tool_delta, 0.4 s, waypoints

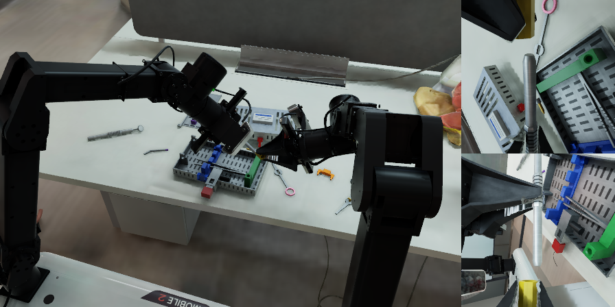R 70 559 570, -88 42 21, 44 90 5, 14. L 20 577 643, 61 77 18, -64 61 -46, 9. Camera 690, 0 70 71, 100 0 0

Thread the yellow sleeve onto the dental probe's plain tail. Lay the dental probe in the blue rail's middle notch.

R500500500500500500486 L502494495502501501491
